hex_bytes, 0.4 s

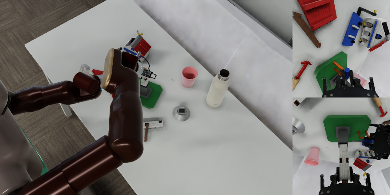R -7 1048 701, 22 86 46, -91 1 42, 24. L -84 1147 733, 53 68 50, 31 -71 64, 13. Camera 1218, 0 87 49, 100 0 0

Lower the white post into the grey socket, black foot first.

7FF8048207FE7F8808FFF800800800800800800FFF
